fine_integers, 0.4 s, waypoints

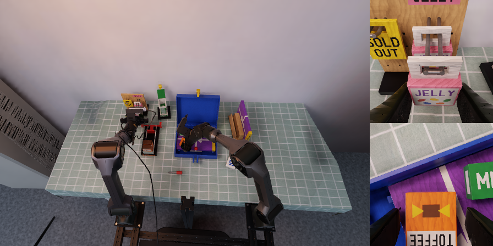R 346 48 40, 15 35 -92, 93 -38 0, 62. L 491 315 90, 87 0 -50, 0 -100 0, 42. Camera -126 20 1053, 50 3 -86, 2 -100 -2
34628,4759,3982,-23949,-16133,-4768,6178,49117,31538,9016,27143,-13,15750,4165

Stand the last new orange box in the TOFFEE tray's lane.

34571,4877,3996,-23943,-16114,-4783,5642,49176,31547,8992,27146,-12,15748,3708
